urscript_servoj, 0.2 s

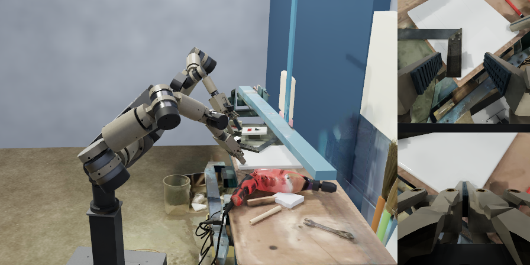R joints 79 92 128 75 -36 20 1, 653 -46 34, 47 45 -76, 69 -72 0, 0. L joints -102 78 16 -108 -107 56 -67, 614 137 102, 54 -29 -79, -48 -88 0, 57. Base. Camera 693 -1761 782, -12 93 -34, 99 13 0
servoj([1.3752, 1.6044, 2.2358, 1.3022, -0.6363, 0.3415, 0.0259]) # right
rq_move(255) # right
servoj([-1.7819, 1.3619, 0.2864, -1.8881, -1.8741, 0.9788, -1.1724]) # left
rq_move(64) # left
set_base([0.000, 0.000, 0.0000])

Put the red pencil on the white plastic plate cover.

servoj([-1.7863, 1.3600, 0.2825, -1.8906, -1.8788, 0.9825, -1.1725]) # left
rq_move(61) # left
set_base([0.000, 0.000, 0.0004])
